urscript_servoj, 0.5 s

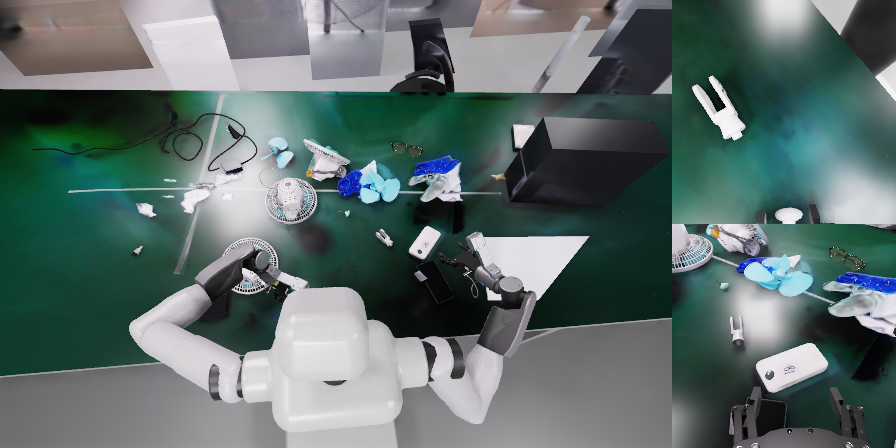R joints -22 25 48 -111 1 35 70, 368 -422 161, 76 33 -57, 40 -91 1, 70. L joints -53 55 80 -102 0 9 -69, 304 146 18, -18 -30 -94, -85 52 0, 46. Camera -81 -2 1266, 47 -3 -88, -8 -100 -1
servoj([-0.3843, 0.4420, 0.8381, -1.9353, 0.0138, 0.6118, 1.2170]) # right
rq_move(0) # right
servoj([-0.9212, 0.9682, 1.4032, -1.7862, 0.0028, 0.1630, -1.2079]) # left
rq_move(90) # left

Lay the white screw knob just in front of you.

servoj([-0.9178, 0.9670, 1.4049, -1.7893, 0.0135, 0.1704, -1.2068]) # left
rq_move(249) # left
